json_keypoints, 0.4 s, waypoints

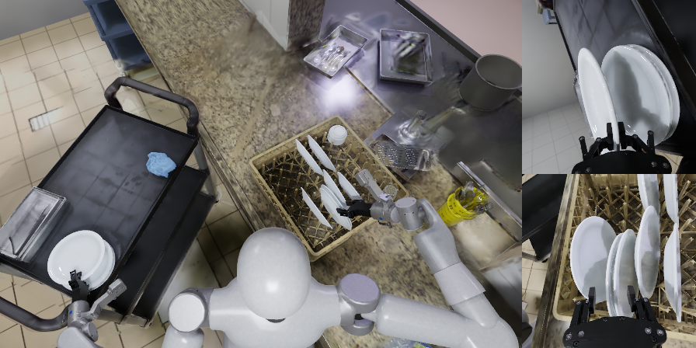R 344 -275 231, 41 51 -76, 61 -77 -19, 46. L 133 669 147, 78 41 -47, -42 -21 -88, 8. Camera -91 37 1308, 47 -1 -88, -2 -100 0
{"right": {"points": [294.9, -335.8, 322.1, 324.4, -249.4, 237.6, 364.2, -300.1, 225.2]}, "left": {"points": [38.9, 619.7, 203.3, 126.8, 666.2, 134.7, 138.7, 672.2, 159.7]}}

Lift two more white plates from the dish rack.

{"right": {"points": [299.3, -326.0, 299.0, 328.6, -239.9, 214.4, 367.8, -289.3, 202.1]}, "left": {"points": [32.3, 617.8, 181.4, 122.4, 665.6, 117.5, 130.5, 669.9, 135.3]}}
